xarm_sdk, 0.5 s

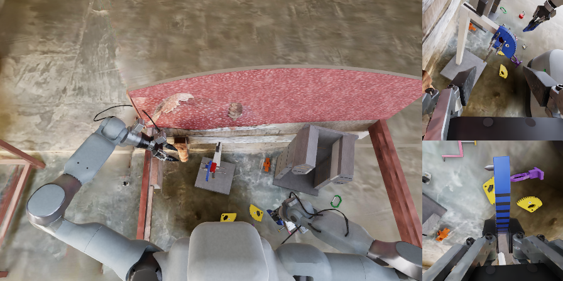R 216 -278 265, 11 16 -98, -57 82 6, 10. L 448 180 498, -13 -75 -64, -91 -17 39, 64. Camera 53 30 1549, 40 -1 -91, -1 -100 0
right.set_servo_cartesian([215.6, -278.0, 264.9, 176.2, 10.6, -145.7])
right.set_gripper_position(84)
left.set_servo_cartesian([448.5, 179.9, 497.8, 149.1, -41.4, -57.7])
left.set_gripper_position(534)

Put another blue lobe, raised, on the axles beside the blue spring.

right.set_servo_cartesian([235.8, -221.7, 301.2, 171.7, 12.4, -155.9])
right.set_gripper_position(0)
left.set_servo_cartesian([448.5, 180.1, 497.7, 149.2, -41.4, -57.9])
left.set_gripper_position(542)
